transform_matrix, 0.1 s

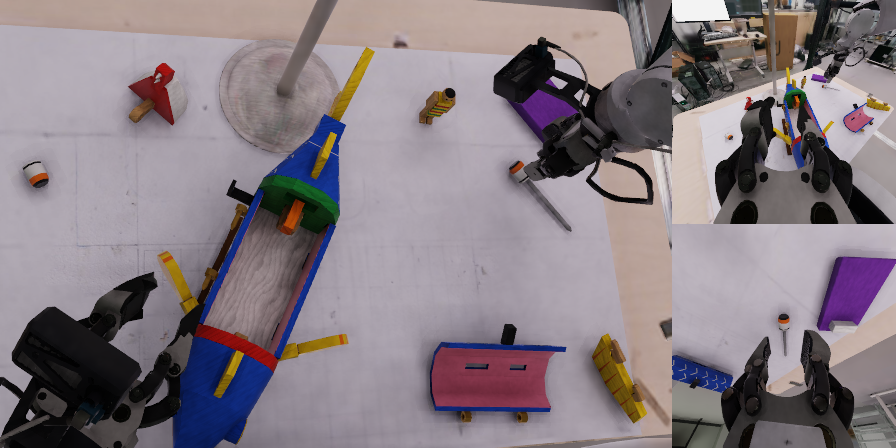R 448 -307 58, 6 5 -100, 65 -76 0, 45. L 252 152 251, 80 -59 -11, -59 -81 5, 29. Camera 147 199 852, 26 -28 -92, -8 -96 27
right matrix: 0.758 0.649 0.065 0.448 0.647 -0.761 0.052 -0.307 0.083 0.002 -0.997 0.058; gripper: 0.045
left matrix: 0.121 -0.586 0.801 0.252 -0.024 -0.808 -0.588 0.152 0.992 0.051 -0.112 0.251; gripper: 0.029

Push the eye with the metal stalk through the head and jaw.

right matrix: 0.758 0.650 0.057 0.446 0.647 -0.760 0.053 -0.306 0.078 -0.004 -0.997 0.041; gripper: 0.044
left gripper: 0.028
